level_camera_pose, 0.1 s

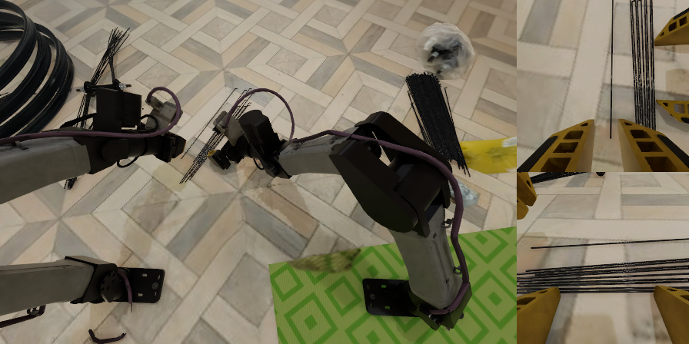R -116 541 342, -76 47 45, 51 0 86, 94. L -231 489 311, 25 80 55, 90 1 -43, 23. Camera 553, -1 91 40, 100 1 0
R471635335424547545551500586094 L442622328525580555590501457023

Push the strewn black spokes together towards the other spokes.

L445624329529578555588500453023
